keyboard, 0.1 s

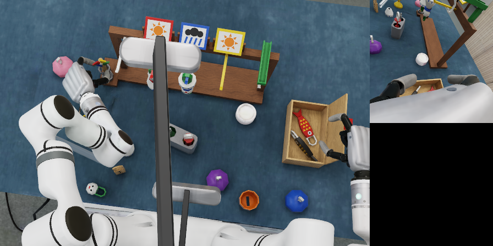R 356 1115 277, -64 57 51, 34 -39 86, 52, tips -3 86 134, -15 130 153, -14 79 81, -30 80 71, -46 83 61. L -245 1242 500, 51 51 70, -81 -1 59, 36, tips 1 88 128, 20 121 148, 18 80 81, 34 81 71, 54 79 71. Camera 1354, 0 97 26, 100 0 0

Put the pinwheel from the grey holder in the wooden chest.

R> z6 L> d1 x1
